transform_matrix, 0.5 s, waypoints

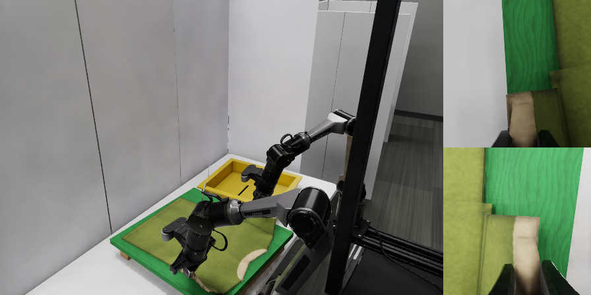R 242 -45 155, 31 1 -95, 7 -100 1, 11. L 244 325 154, 28 -6 -96, -14 -99 2, 12. Camera -238 874 866, 51 -74 -43, -82 -57 0
right matrix: 0.948 0.070 0.310 0.242 0.069 -0.997 0.014 -0.045 0.310 0.009 -0.951 0.155; gripper: 0.011
left matrix: 0.949 -0.141 0.284 0.244 -0.130 -0.990 -0.058 0.325 0.289 0.018 -0.957 0.154; gripper: 0.012

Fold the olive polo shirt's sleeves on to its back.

right matrix: 0.951 -0.021 0.310 0.244 -0.025 -1.000 0.009 0.024 0.310 -0.017 -0.951 0.163; gripper: 0.000
left matrix: 0.961 -0.038 0.274 0.242 -0.035 -0.999 -0.018 0.257 0.274 0.008 -0.962 0.163; gripper: 0.000
